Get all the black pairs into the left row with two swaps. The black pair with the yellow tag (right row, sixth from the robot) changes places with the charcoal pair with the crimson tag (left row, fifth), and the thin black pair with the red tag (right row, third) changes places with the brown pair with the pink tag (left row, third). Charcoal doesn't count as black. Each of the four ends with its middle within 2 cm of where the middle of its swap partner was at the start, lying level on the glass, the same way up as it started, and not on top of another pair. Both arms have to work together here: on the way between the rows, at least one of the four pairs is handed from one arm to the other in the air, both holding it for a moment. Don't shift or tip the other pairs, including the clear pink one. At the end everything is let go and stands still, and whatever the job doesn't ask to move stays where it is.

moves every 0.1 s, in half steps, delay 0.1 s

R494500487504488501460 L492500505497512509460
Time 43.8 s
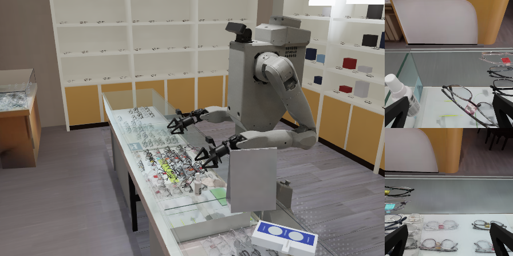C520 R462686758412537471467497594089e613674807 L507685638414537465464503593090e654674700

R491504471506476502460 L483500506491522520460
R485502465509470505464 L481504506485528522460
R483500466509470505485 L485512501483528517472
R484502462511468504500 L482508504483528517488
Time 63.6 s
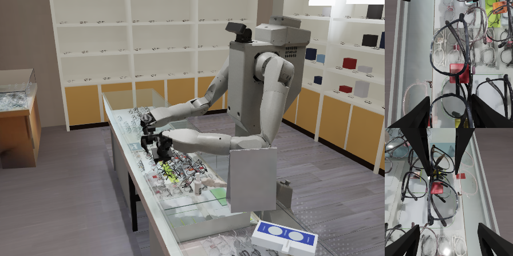C520 R445695694528557423406500466063e513665805 L455701674479584550594503535044e574663634

L486498516501502496500
L486500514
L486498514
L486498516
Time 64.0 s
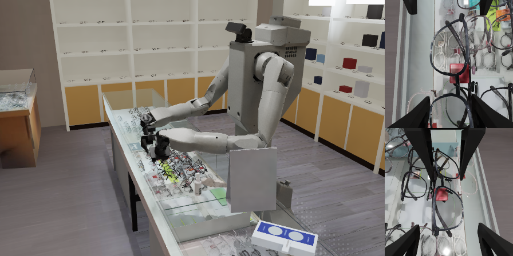C520 R444695694528557423406500466063e513665805 L452701676480584550594501534044e570663635

L493500514
L497500509
L499500508
L500498506
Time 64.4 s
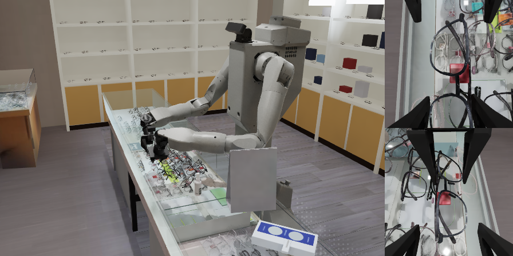C520 R444695694528557423406500466063e513665805 L450701677481584550594501534044e568662636

L500500506
L500500506
L500500506
L500500504
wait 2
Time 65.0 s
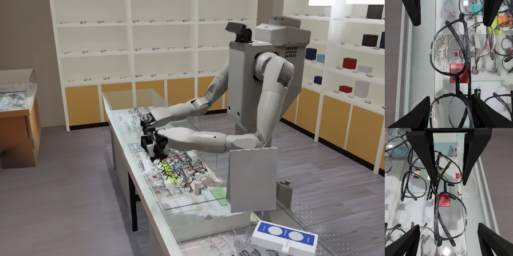C520 R444695694528557423406500466063e513665804 L450701678481584551594501534044e568663637

hold
R506510485501498503500
R508518473
R512520468
R514514469
R507508475502498501500
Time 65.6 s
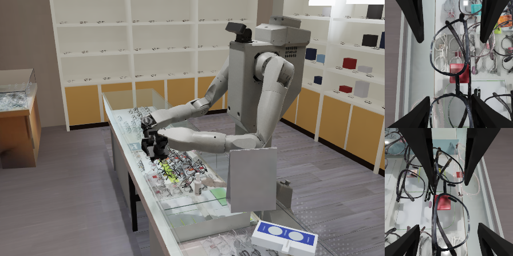C520 R446699691528558424406500466063e514666802 L450701678481584551594501534044e568663637

R502506482
R502504484
R504506484
R506508485
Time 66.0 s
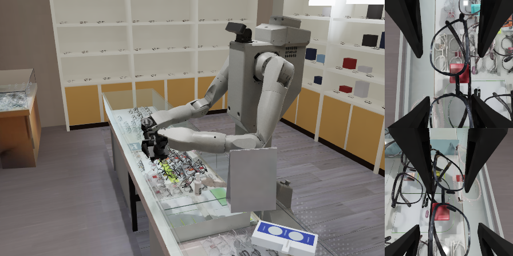C520 R446700688528559424406499465063e514666800 L450701678481584551594501534044e568663637

R506508483
R502502488501500503495
R501500492499500502495
R501498496500500500495
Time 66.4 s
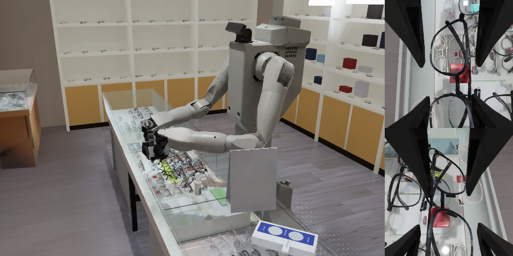C520 R447702686527560424406499466060e514666799 L450701678481584551594501534044e568663637

R501498496500500500495
R501498496500498500495
R501498498500498500495
R501496498500500500495
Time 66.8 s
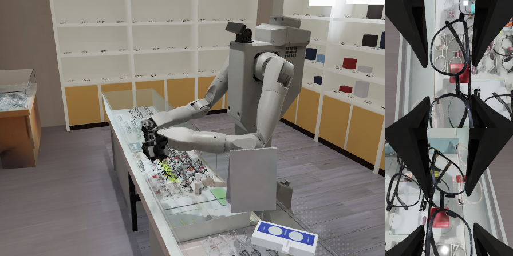C520 R447702686527560424406499466052e514666799 L450701678481584551594501534044e568663637

R501498498500500500495
R502500501500500500495
R500500500500500500495
R500502500500500500495
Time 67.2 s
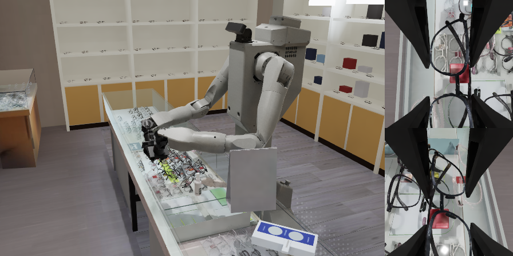C520 R447702686527560424406499465046e514666798 L450701678481584551594501534044e568663637

R500500500500500500495
R501500498500500500495
R500500500500500500507
hold
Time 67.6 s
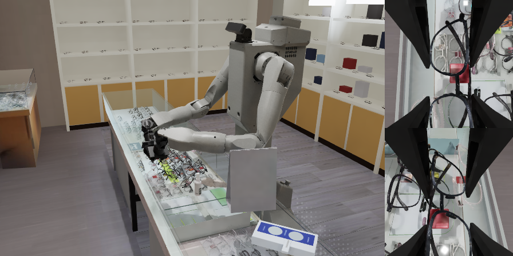C520 R447702686527560424406499465045e514666798 L450701678481584551594501534044e568663637

hold
hold
L500500500501500498514
L500500500501500498514
